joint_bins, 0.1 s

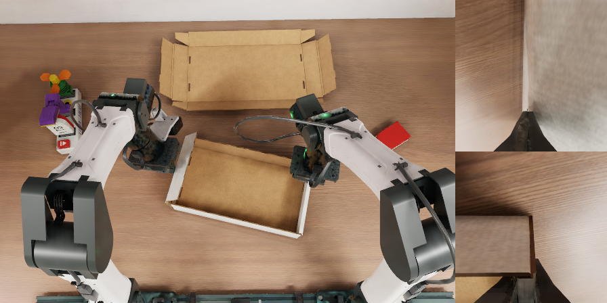R joints 19 105 67 -57 0 32, 282 -153 38, -9 -3 -100, -24 -97 5, 9. L joints -4 104 74 -65 19 9, 299 169 74, -14 -31 -94, -21 -92 33, 0. Camera 33 30 886, 35 1 -94, -1 -100 -1

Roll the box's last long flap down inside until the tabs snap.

128 128 128 128 128 128 0 125 127 127 130 126 124 0
